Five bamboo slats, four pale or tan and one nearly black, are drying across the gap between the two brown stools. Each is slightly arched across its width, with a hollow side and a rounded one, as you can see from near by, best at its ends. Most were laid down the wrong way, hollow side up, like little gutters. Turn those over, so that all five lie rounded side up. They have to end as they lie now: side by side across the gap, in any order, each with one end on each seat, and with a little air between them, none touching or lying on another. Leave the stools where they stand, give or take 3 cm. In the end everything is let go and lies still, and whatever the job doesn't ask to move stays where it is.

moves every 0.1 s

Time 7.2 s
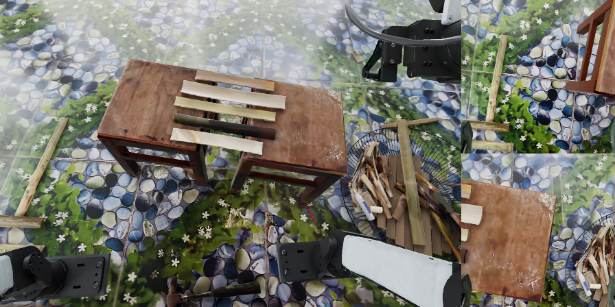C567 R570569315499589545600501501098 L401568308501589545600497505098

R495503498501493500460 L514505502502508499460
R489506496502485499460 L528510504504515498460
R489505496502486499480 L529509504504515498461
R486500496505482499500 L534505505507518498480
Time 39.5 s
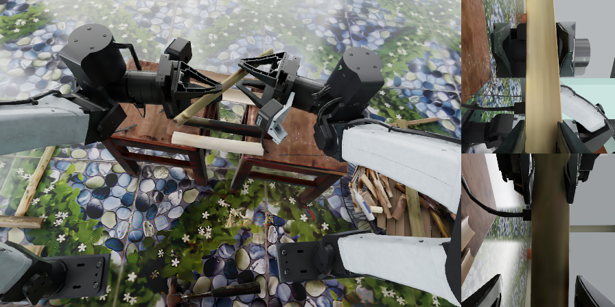C567 R509584327406502535498400502052 L502584315600500495500400502023

L500502501
hold
hold
hold
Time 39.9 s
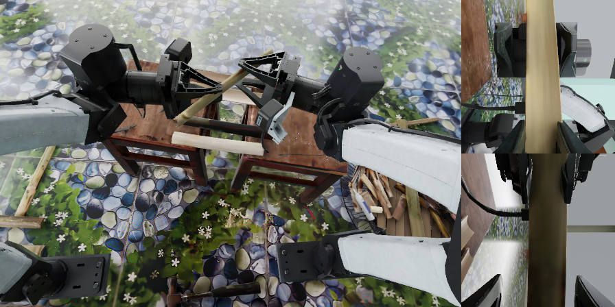C567 R509584327406502535498400502052 L502584315600500495500400502023

hold
R500498499
R500495499
R500495499499499500460
R500495499499499500460
R500496498500499500479
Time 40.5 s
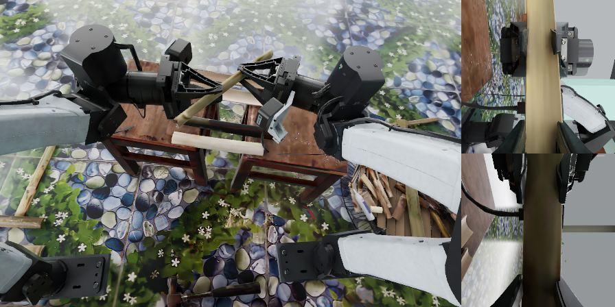C567 R509584328406502535498400502023 L502584315600500495500400503023

R500497498500499500490
R500497498500499500490
R500497499500500500490
R500497499
R501497499
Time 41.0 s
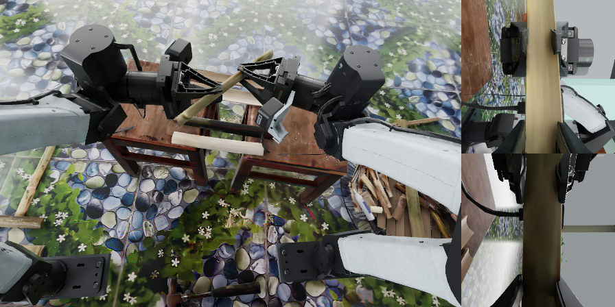C567 R509584327406502535498400502023 L502584315600500495500400503023

R500497499 L501499500501500500524
R500497499 L501499500501500500524
R500498500 L500499500500500500516
hold
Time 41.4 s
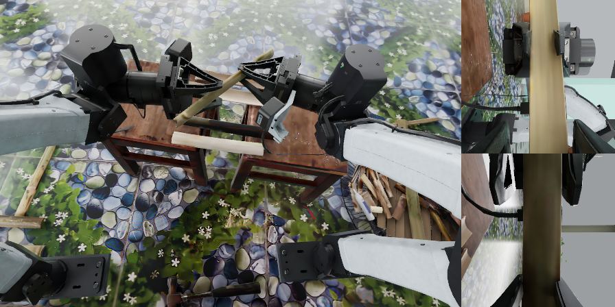C567 R509583327406502535498400502023 L502584315600500495500400502045

hold
hold
R503500496 L492499509
R507500493 L484499518
R510500490493504499490 L482498520507501503500
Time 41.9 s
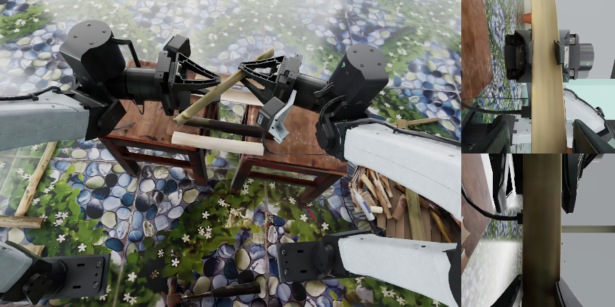C567 R509582326406502535499400501023 L500584318600500496500400501045

R512503488485508497490 L482498517513502506500
R512509489477512495490 L486498510519504508500
R513517493472514494490 L487500507521505510500
R511525499468516493490 L485502506522505511500
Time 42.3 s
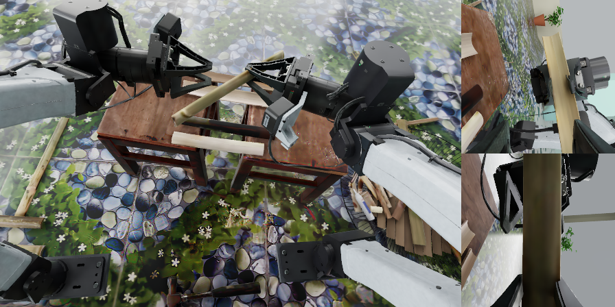C567 R512578322410509542497401514023 L496583325600508496507402483045

R510526502467516492490 L484502507522505511500
R509526503467516493490 L483505507522506511500
R507525501468515493490 L483509507521507512500
R506527500468515493490 L484515508520507512500
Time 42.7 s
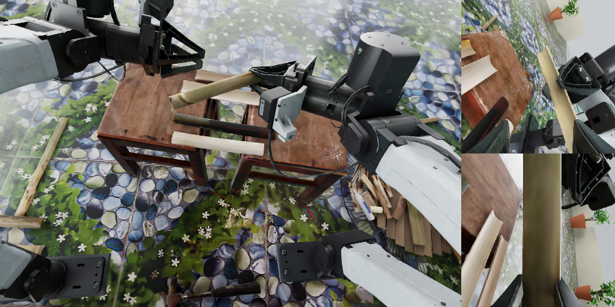C567 R514582323417526550495409541022 L493580331598519496516411457045

R505527500468515493490 L484519508518507513500
R505526500469515494490 L483520508518507513500
R504527501469514494490 L483518510519507513500
R503530502468514494490 L483517510519507513500
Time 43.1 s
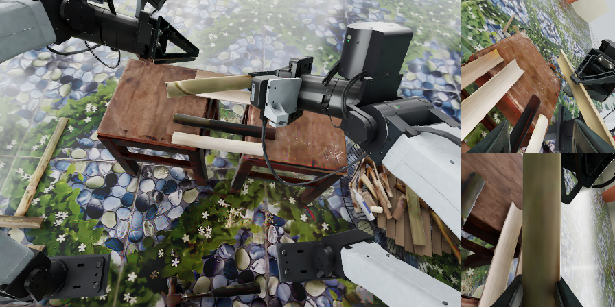C567 R514586323425543551498422563022 L489583337595531496522425438045

R503532502467513493490 L484517510519508513500
R502533501467513493490 L485517509518508513500
R502532500468512493490 L485517509518508513500
R501532499468512493490 L486518508518508513500
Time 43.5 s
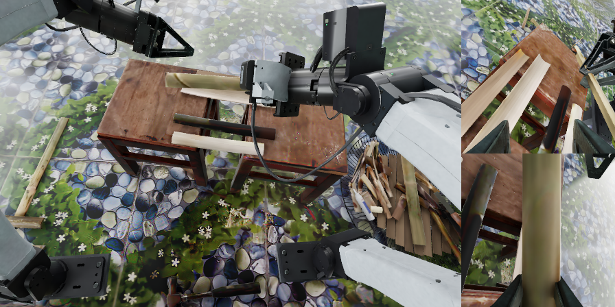C567 R514592325434560544503443582022 L486586342590543498524444421045

R501532498468511493490 L486517509518509512500
R500531497468511493490 L488517510518509512500
R500531495468510492490 L488516510518509512500
R499531493468509492490 L490517509518509512500
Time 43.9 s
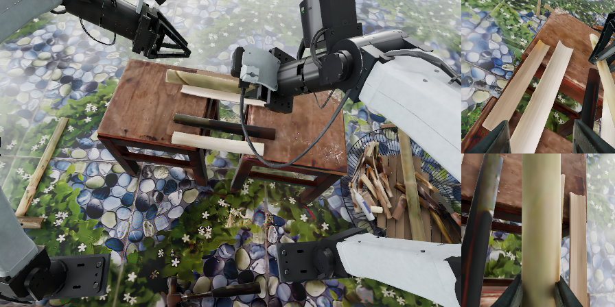C567 R513598327441574532509467594022 L484589347585553501522465409045

R499530492468509492490 L491516508519510511500
R501532491474506493490 L493516507519510511500
R502533490479504493490 L496516506519511511500
R502533489484502494490 L499515505519511510500
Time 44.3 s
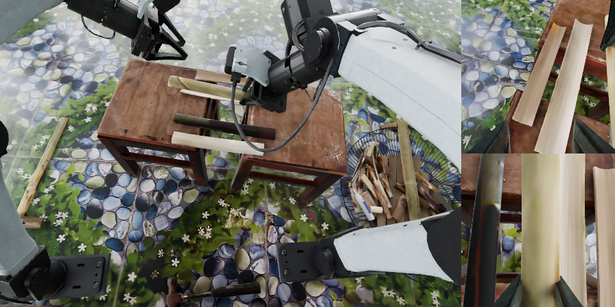C567 R513605327447583518514487598022 L482592350579561505516488402045

R501531492487501494490 L500514504519511510500
R500528494489500495490 L505514501519512509500
R500527495490500495490 L508514500519513509500
R500521495492500496490 L507512498513510506500
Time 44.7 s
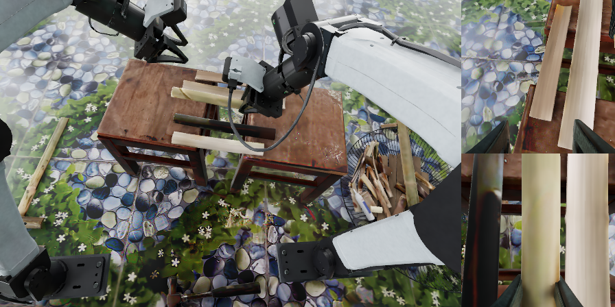C567 R513611326450586512514494599023 L483596352574566509505508400045

R500519495493500497490 L507510496507507504500
R500517495493500497490 L506510495502504502500
R500518495493500497490 L507511494499503501500
R500519495493500497490 L508513492497503501500
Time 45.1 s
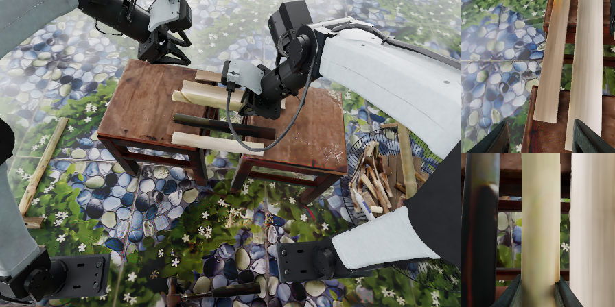C567 R513614326452587510514496599023 L484597352573568510500515401045

R500515495494499498490 L508514492496503501500
R500512495494499498490 L508516492496502501500
R500511495495499499490 L507516493495502501500
R500510495495499499490 L505514493496501500500
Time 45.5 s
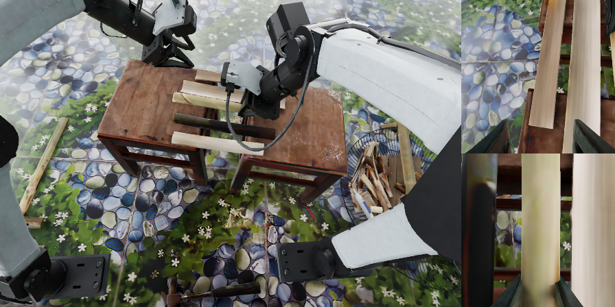C567 R513615326452587510514497599023 L486598351572568509499514401045

R500510494495499499490 L504512494496501500500
R500510494495499499490 L503510495496501500500
R500508495496499499490 L503507495496501500500
R500505495497499499490 L503507495496501499500
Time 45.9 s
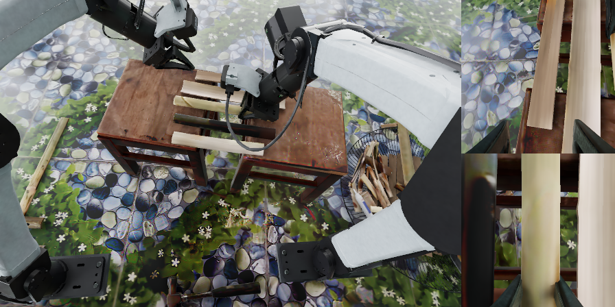C567 R513617326453588507514500599023 L486600351572569508498514401045

R499502496 L503506495496501499500
R499501498 L503504495497501499500
L502504495497501499500
L502503495
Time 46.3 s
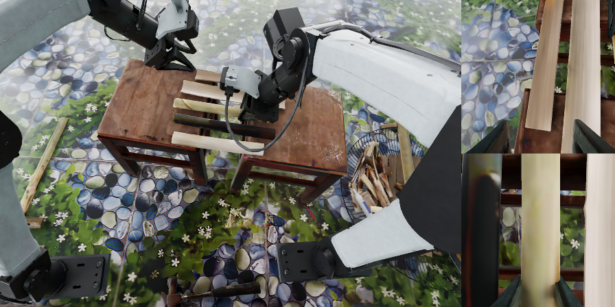C567 R513617325454589505514501599023 L487600350572569508498513401045

L501503496
L500503496
L500502497
L500501498
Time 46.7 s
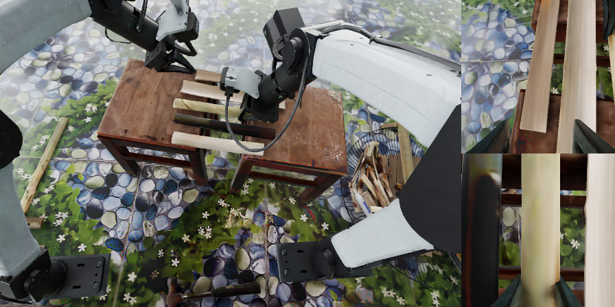C567 R513617325454589505514501599023 L487601349573569506497511401045

hold
hold
hold
hold
R500500500500501501514
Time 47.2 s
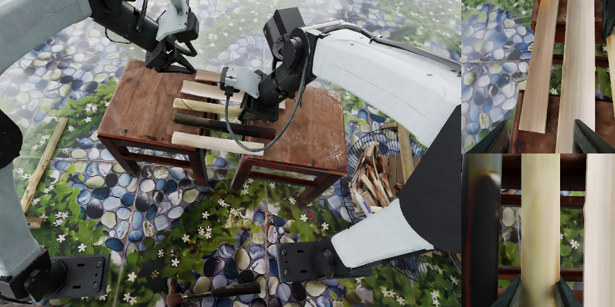C567 R513617325454588505514501599024 L487601349573568505497511401045

R500500500500501501510
R500500500500500501507
hold
hold
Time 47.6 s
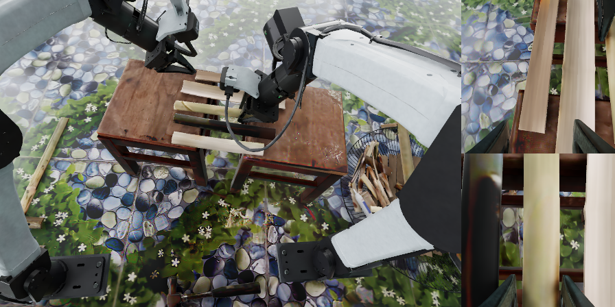C567 R513617325453588505513501599033 L487601349573568505497511401045

hold
hold
R500491500503500501500 L502501499
R500482499505500503500 L504502497500501500500
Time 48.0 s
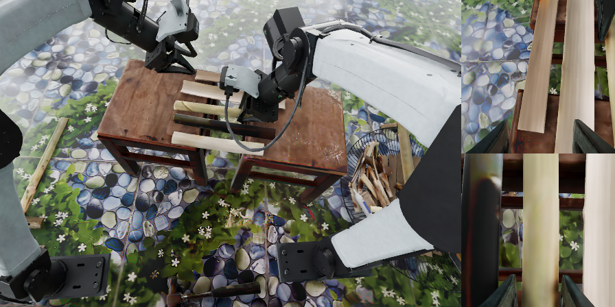C567 R513617325453588506513501599033 L487602349573569505497510401045

R503467500509501505500 L510503495500502501500
R506453500513502507500 L515501493500503500500
R507453500513502508500 L516502493500503501500
R518459497513499506532 L520506490500505501500
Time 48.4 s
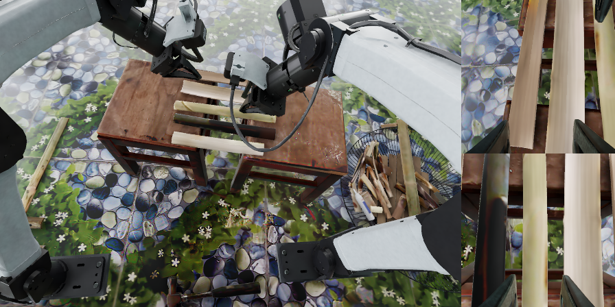C567 R514605325447584516515490598040 L491603346572569502493509401045

R527468493513496504532 L524510487499506502500
R528477491511494502517 L522510488499505502500
R530478485511492502500 L520511489499505502500
R530478482511490502500 L516510492499504502500
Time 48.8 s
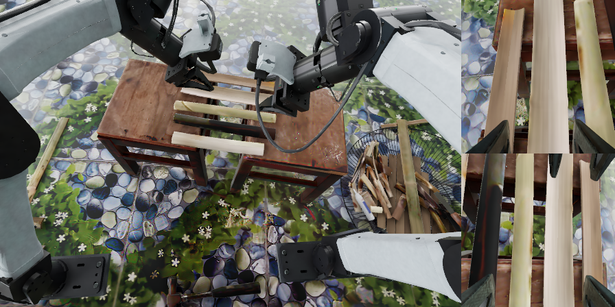C567 R523597325444579525512478597064 L498606340572570495486507401045

R530480481510491502500 L512510494499503502500
R528481480511491502500 L509509497
R523484480510490502500 L506506499
R519488481509491501500 L504504501501500502500
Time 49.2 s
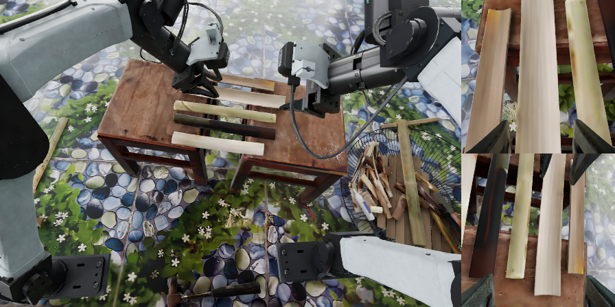C567 R533591322441575531507467594064 L501609338571570491484504401045

R515489483507491501500 L502505502
R509493485505493501500 L502504503
R508494486504494501500 L501504503
R508494488505495501500 L501503503
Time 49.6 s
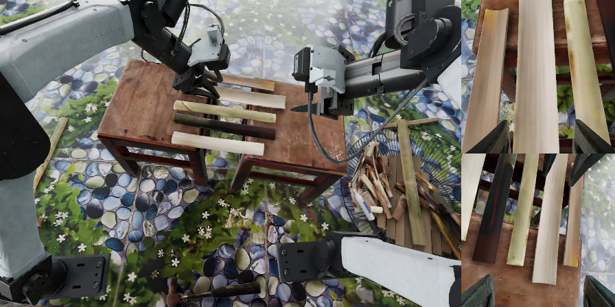C567 R536589320439573531502462592064 L501609338570570491483504401045

R509494488505495502500 L501503504
R508495489505496502500 L501503504
R507497488504496502500 L501503504
R506497488504496501500 L501502504
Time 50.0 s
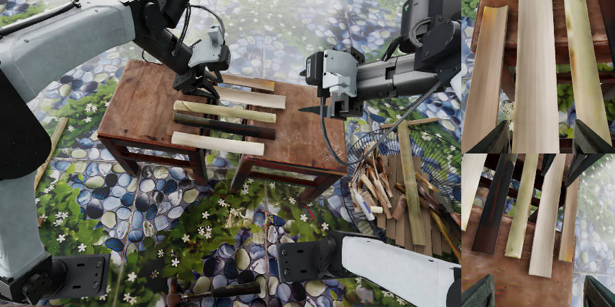C567 R539587319437570534499456590064 L501610338570571491484504401045

R506496489504496501500 L501501503
R503497490503497501500 L500499503
R501498490 L500498502
R499499491 L500498501
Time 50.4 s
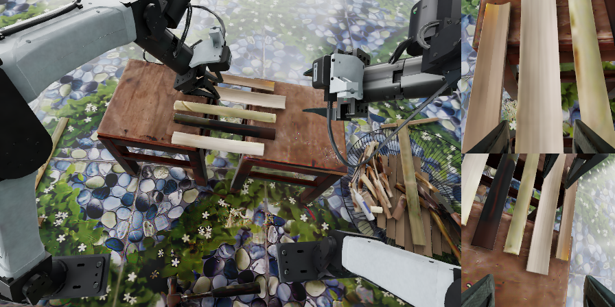C567 R541587318436568534496452588064 L501611339569572492484505401045

R499499491 L500498501
R500499492
R500500492
R500499493
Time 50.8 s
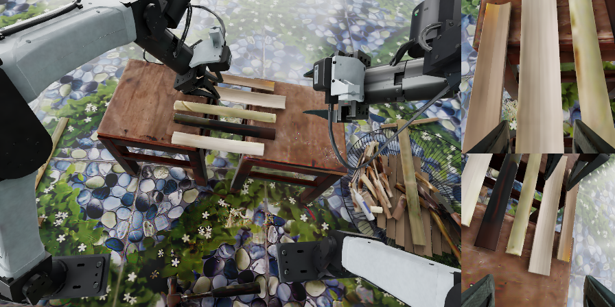C567 R541586317435568534496452588064 L501611339569572492484505401045

R500500496 L500498500
R500500498
hold
hold
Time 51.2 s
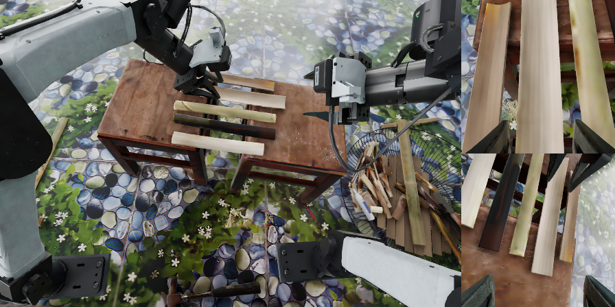C567 R540586316435568534496453588064 L501611339569572492484505401045

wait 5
L500505500499501500500
L500511500498501501500
L500516500497500502500
L500521500496500503500
L500518500497501502478
L500513500497500502478
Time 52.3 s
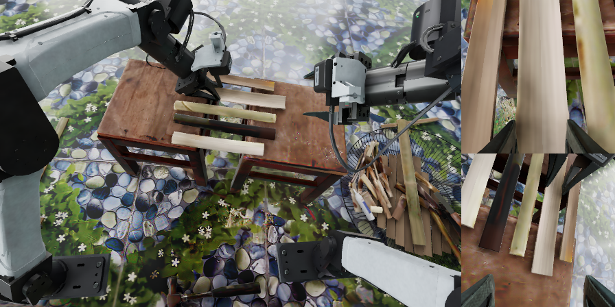C567 R540586316435568534496453588064 L502614339568572491484502401035

L500507500499500501489
L499507499499501502490
L499507499499500502490
L499507499
R501500499505499501500 L499496498500500500490
R501500498509498503500 L499485499502500498490
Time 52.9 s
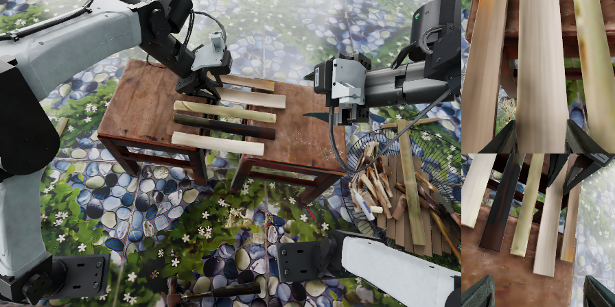C567 R541587316435567534497452588064 L502614339568572491484502401035

R501498497514497504500 L498477498496497496490
R500494500518496504500 L497469498489493494490
R498492502520495504500 L496463496483490492490
R497491504520494504500 L497463493478488490490
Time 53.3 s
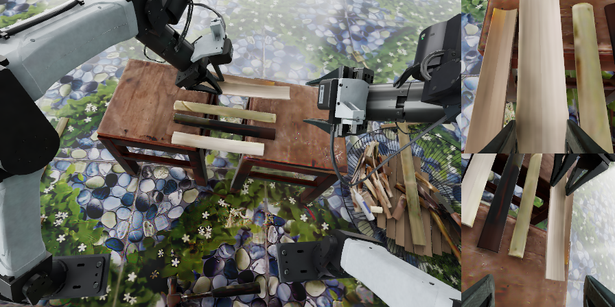C567 R541588314431560541497441581064 L502608339571570490490496401035

R496491505520494504500 L495469490474487489490
R496491506521494504500 L495471488472487489490
R495491506521493504500 L497469487473487488490
R495490507521493504500 L498466486473488488490
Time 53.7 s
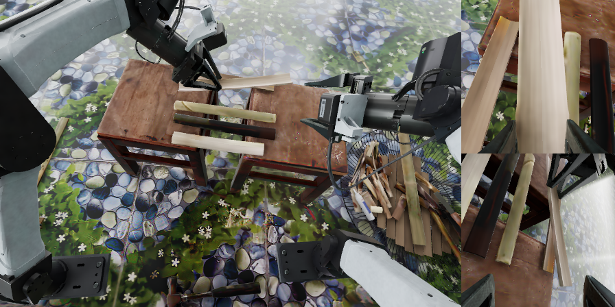C567 R540588314427550546496429570064 L501604337577562483502472404035

R494490509521493504500 L499465485474488487490
R493490509521493504500 L499462483475488487490
R492489509521493503500 L499461482476488486490
R491488510521493503500 L500456485478488485490
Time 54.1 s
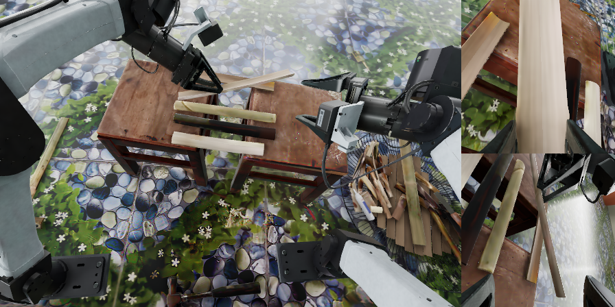C567 R538588316422539549495418558064 L501601332582552478512446417035

R490488510522492503500 L500456486479488484490
R489489510521492503500 L501457488480488484490
R486488511520491504500 L501460488480488484490
R485488511520491504500 L501460489480489484490
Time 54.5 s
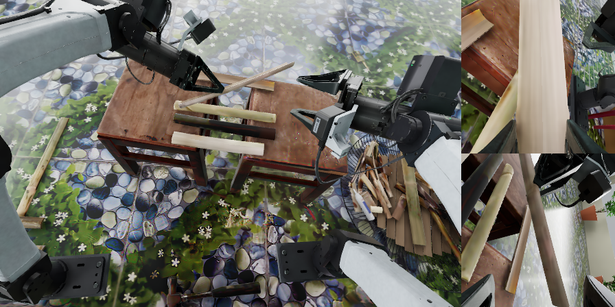C567 R535587318417528549494409542064 L502597328589540479518426435035

R484489513519491504500 L501461490481489484490
R483491513519491504500 L502461490481490484490
R482490515519491504500 L502462490482491484490
R481489515519491504500 L503461490482491484490
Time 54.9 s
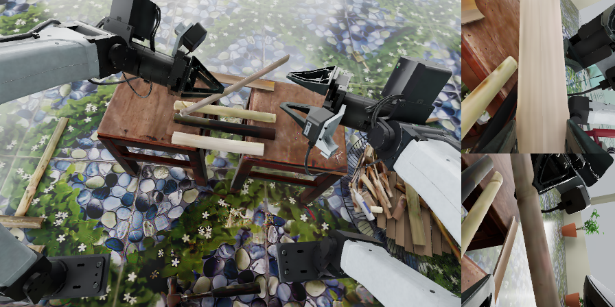C567 R530587320412517545495404528064 L502595324595528483519411459035

R480487515519492504500 L503462490483491484490
R480487515519492504500 L503462490483492484490
R479487515520492505500 L503462489484493484490
R478487516520492505500 L503462489485493484490
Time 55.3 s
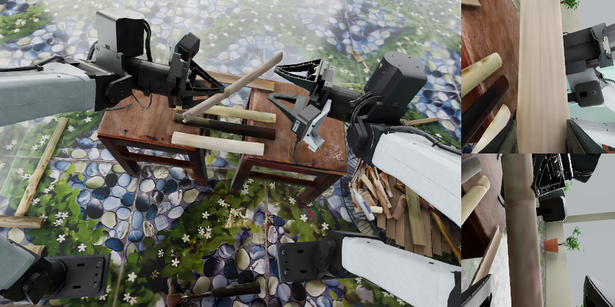C567 R524587325408508538497401514064 L502594322598516489514402485035

R474487514516494503500 L501463489485493484490
R473485512512497502500 L500463491486493485490
R480484510509500501500 L499464495492494488490
R484486515507503501500 L499465497499495490490
